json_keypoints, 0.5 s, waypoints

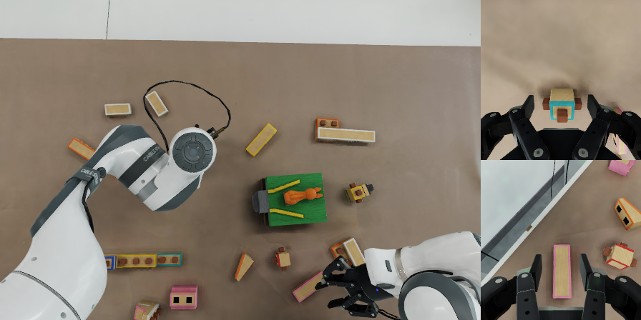R 249 -215 111, -40 58 -71, 83 56 0, 47. L 618 119 15, 21 14 -97, -56 83 0, 79. Camera 452 1 864, 15 -2 -99, 0 -100 2
{"right": {"points": [296.8, -285.1, 195.7, 221.5, -233.9, 110.8, 276.6, -196.5, 110.6]}, "left": {"points": [592.1, 101.5, 130.6, 590.2, 159.7, 14.6, 645.6, 77.7, 14.7]}}

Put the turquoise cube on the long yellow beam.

{"right": {"points": [296.7, -285.3, 195.7, 221.7, -233.8, 110.8, 276.4, -196.7, 110.6]}, "left": {"points": [593.1, 105.0, 129.6, 592.3, 161.6, 13.6, 646.0, 82.9, 14.0]}}
